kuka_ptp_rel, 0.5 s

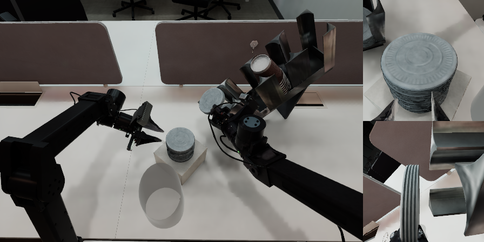R joints 28 82 48 26 8 51, 416 -106 234, 92 35 -17, 10 -63 -77, 12. L joints -10 110 90 -62 65 85, 352 84 172, -12 -90 -41, -99 13 0, 35. Camera -16 -3 733, 61 2 -80, 1 -100 -1

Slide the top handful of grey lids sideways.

R: PTP_REL {A1 -2.79, A2 1.60, A3 -2.89, A4 4.59, A5 -2.68, A6 -0.35}
R: GRIP(0.0)
L: PTP_REL {A1 -2.21, A2 -0.89, A3 -1.53, A4 5.03, A5 -0.43, A6 -5.22}
L: GRIP(33.7)
